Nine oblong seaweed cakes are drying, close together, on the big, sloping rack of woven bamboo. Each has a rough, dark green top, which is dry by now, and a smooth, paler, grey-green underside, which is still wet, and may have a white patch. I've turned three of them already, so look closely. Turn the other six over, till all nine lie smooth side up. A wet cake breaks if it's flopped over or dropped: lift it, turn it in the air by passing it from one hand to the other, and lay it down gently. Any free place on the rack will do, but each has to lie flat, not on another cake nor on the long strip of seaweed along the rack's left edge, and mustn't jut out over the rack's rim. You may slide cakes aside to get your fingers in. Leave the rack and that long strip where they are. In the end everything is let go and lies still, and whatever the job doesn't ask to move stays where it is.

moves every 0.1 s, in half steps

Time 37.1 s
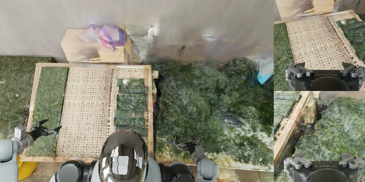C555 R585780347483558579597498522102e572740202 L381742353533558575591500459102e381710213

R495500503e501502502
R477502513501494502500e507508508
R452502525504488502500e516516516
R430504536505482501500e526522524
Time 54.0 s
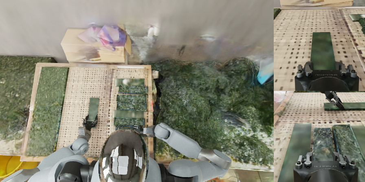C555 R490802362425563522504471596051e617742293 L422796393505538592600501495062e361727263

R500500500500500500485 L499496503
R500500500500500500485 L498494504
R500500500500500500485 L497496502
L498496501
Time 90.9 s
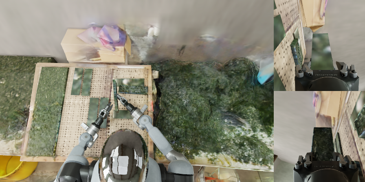C555 R466754416427483566503596529053e573772294 L461758398552474581499405470072e393761253

R502490499
R502492499
R502494499
hold
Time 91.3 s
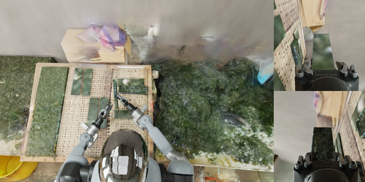C555 R467753416427482566503596529053e573772294 L461758397552474581499405470072e393761253

hold
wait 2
L507496508
L513494515
L526490529
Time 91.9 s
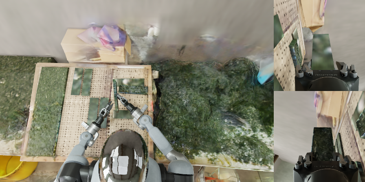C555 R467753416427482566503596530053e573772294 L463757400552474581499405470072e394762255

L533492537
L528492537
L522496531
L513500518
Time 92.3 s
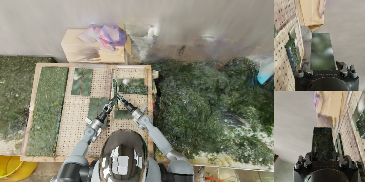C555 R467753416427482566503596530053e573772294 L467754406552473581499405469072e397765261

L507504508
L504508502498502501465
L504506502498502501465
L503506501500500500474
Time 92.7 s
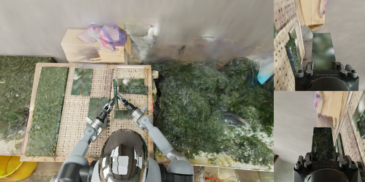C555 R467752416427482566503595530053e573772294 L468755407553474581499405470054e397766262

L504502500500500500483
L503502501500500500484
L503502501500502500484
hold
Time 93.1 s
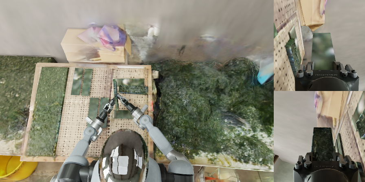C555 R467753416427482566503595530053e573772294 L468755407553473581499405469053e398766262

hold
hold
hold
R497500499500500500519
R497500499500500500519
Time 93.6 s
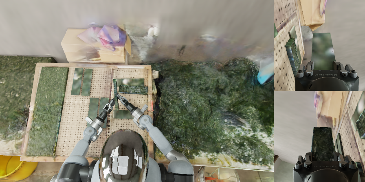C555 R467753416427482566503595530056e573772294 L468755407553473581499405469053e397766262

R508500498500500500515 L497500499
R521502497500500500505e529490502 L488498500
R542504497e543488494 L478500501
R550504494 L471502503498498501490
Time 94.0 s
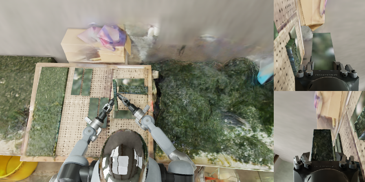C555 R470753415426482565503596529071e577771294 L467755406553473580499405469053e397765262

R551502501507496492500 L458504520499494514490
R549508504513494483500 L449504532500494528490
R543508522523490473500 L438496552501490546490
R531510526530484464500 L435496563499486558490
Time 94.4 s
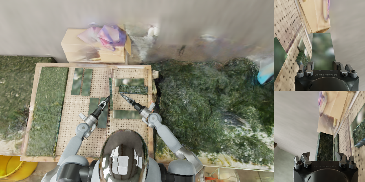C555 R478754415421484559510592539071e586766296 L457759413554486583519406472053e389761265

R528510537537480456491 L431490572501484569490
R529512539543478450491 L427492577500484576490e451462559
R533512545547476445493 L423494583500482581490e459464570
R533514545548472440500 L423498583499482582490
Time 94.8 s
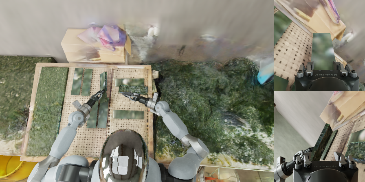C555 R482756421408502538531563571063e595751314 L440760431540519590574436481053e378752278

R535512549550472439500 L430506579498484580490
R535510549552472438500 L434514577498484577490
R532514548551472440500 L445522569498486568490
R531514546551472440500 L453524559497486559490
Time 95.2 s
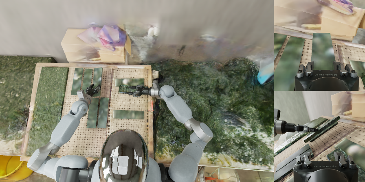C555 R488759429409533524531517594063e597733331 L427764445514535593598484491053e375746294

R527520542547474445500 L468520541498490540490
R520520539543474450500 L486520524499494526490
R518526536537478456500 L491514512499496514490
R515522530532480463500 L499508505e492484509
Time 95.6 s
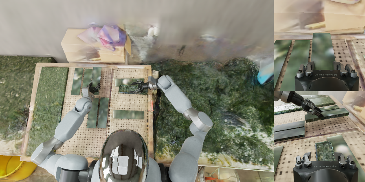C555 R492764436420556522513480597063e594720340 L424767450505538592600501495053e377746301

R512520521522486474500 Le485480506
R506518515515492482500 L497498502
R503512510507496492500 L498498501
R500506504
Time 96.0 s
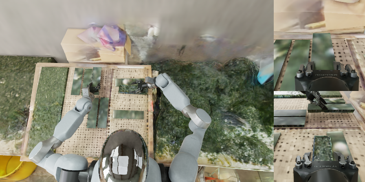C555 R493767438425562523505471596063e592717343 L424768450504538592600501495053e375744302

R502502503 L498496501
Le492488502
Le492488502
hold
